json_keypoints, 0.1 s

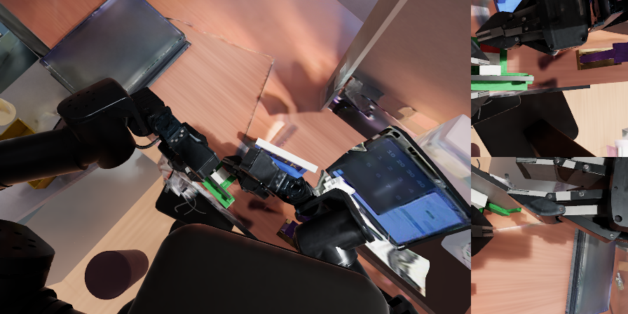R 286 84 76, 18 80 -58, 98 -22 0, 0. L 247 131 119, -23 -45 -86, -89 46 0, 27. Camera 154 28 853, 19 6 -98, 31 -95 0
{"right": {"points": [264.2, -11.3, 145.0, 276.5, 86.5, 75.9, 296.0, 82.1, 76.0]}, "left": {"points": [274.7, 185.0, 222.9, 226.2, 141.9, 119.3, 268.0, 120.4, 119.3]}}

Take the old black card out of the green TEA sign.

{"right": {"points": [264.4, -11.4, 144.9, 276.6, 86.4, 75.7, 296.1, 82.0, 75.8]}, "left": {"points": [274.9, 179.4, 225.1, 225.3, 137.4, 121.4, 267.6, 114.6, 121.6]}}
